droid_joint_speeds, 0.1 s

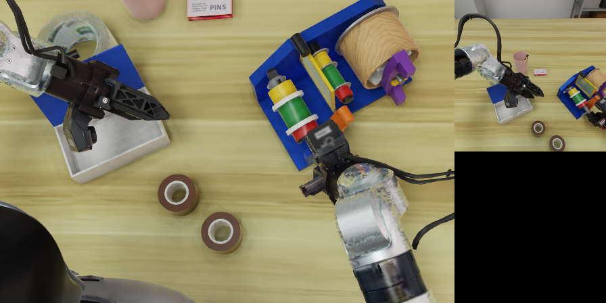R joints -1 -47 3 -26 23 69 31, 239 -201 52, 43 28 -86, -53 85 1, 20. L joints -88 44 -98 32 54 -59 29, 280 10 144, -14 -76 -64, -30 -58 76, 46. Camera 1 -204 877, 30 15 -94, 6 -99 -14

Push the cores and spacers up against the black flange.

[0.00, -0.06, -0.10, -0.14, 0.09, 0.12, 0.03, 1.00, 0.00, 0.00, 0.00, 0.00, 0.00, 0.00, 0.00, 0.45]
